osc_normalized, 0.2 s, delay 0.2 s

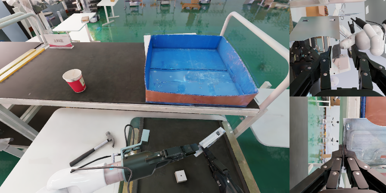R 445 -258 152, 96 28 5, -6 3 100, 2. L 404 -172 259, 23 -97 4, -7 3 100, 37. Camera 242 -20 696, 69 2 -72, -1 -100 -3

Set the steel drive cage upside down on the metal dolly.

[0.000, 0.000, 0.000, 0.000, 0.000, 0.000, 1.00, 0.009, -0.056, 0.002, 0.000, 0.000, 0.000, 0.27]
